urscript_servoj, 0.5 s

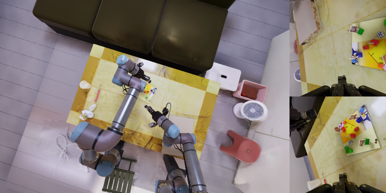R joints 106 -70 115 -172 -53 -117, 530 148 185, 30 71 -63, -41 -50 -76, 0. L joints 85 -47 65 -103 -133 10, 737 185 167, -12 -68 -72, 17 70 -69, 1. Camera 552 166 1167, 5 2 -100, 30 -95 0
servoj([1.8458, -1.2190, 2.0025, -3.0075, -0.9334, -2.0416]) # right
rq_move(255) # right
servoj([1.4814, -0.8285, 1.1380, -1.7931, -2.3276, 0.1681]) # left
rq_move(253) # left

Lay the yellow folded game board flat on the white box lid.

servoj([1.9353, -0.9760, 1.7976, -2.9542, -0.9193, -2.3402]) # right
rq_move(254) # right
servoj([1.4813, -0.6511, 0.9694, -1.7179, -2.3948, 0.2258]) # left
rq_move(254) # left
